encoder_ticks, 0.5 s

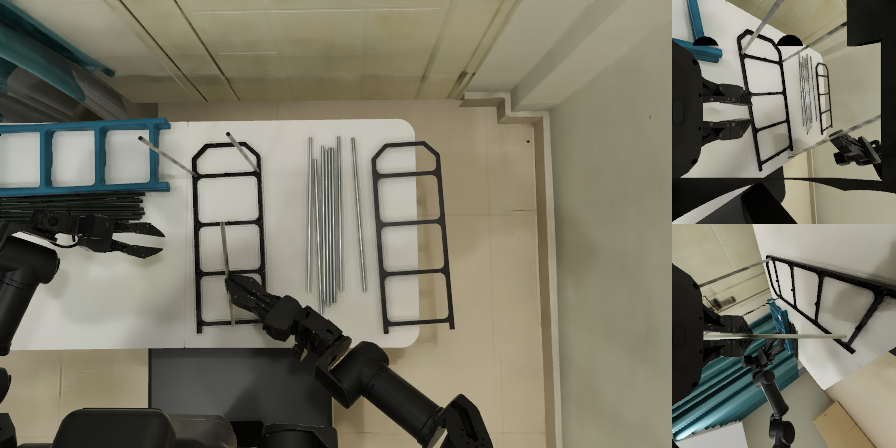R joints 31 -71 22 -131 114 6 -6, 292 -76 231, 52 82 -25, -65 57 50, 8. L joints -20 41 -28 -91 0 9 -79, 390 126 130, -9 -70 -71, -99 13 0, 26. Camera 319 -307 1434, 9 0 -100, -1 -100 0
2403,1239,2296,560,3350,2117,1976,8,1822,2516,1728,1012,2044,2150,1153,26

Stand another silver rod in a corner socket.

2351,1340,2365,593,3522,2138,1886,0,1781,2499,1702,1066,2038,2094,1114,27
